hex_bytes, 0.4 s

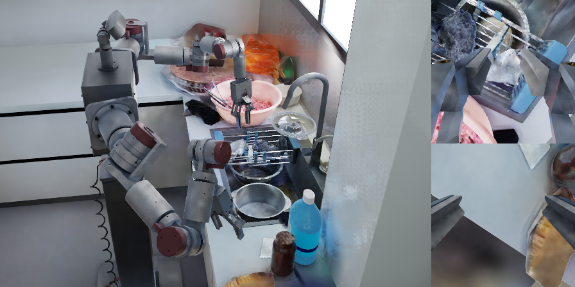R 48 1100 1094, 29 96 2, 71 -21 -67, 82. L 122 1086 1744, 9 99 -7, -82 4 -56, 34. Camera 1405, 0 56 83, 100 0 0

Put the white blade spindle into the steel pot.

8008008008008008000248B9798A5084477ADD3A94
